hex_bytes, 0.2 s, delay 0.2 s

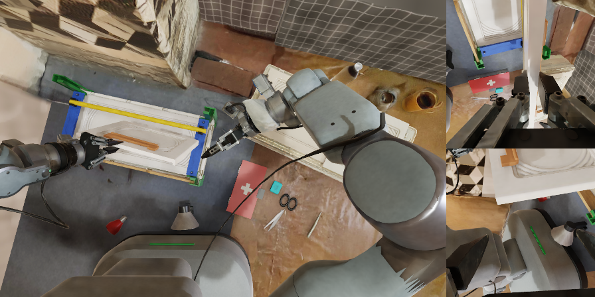R -50 682 49, -77 46 -44, 33 88 34, 101. L -302 692 73, 40 88 25, 22 -36 91, 11. Camera 1137, -2 100 9, 100 2 0

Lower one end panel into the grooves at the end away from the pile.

91380C90579A88F74D0109328357B27DE8526E6FFF
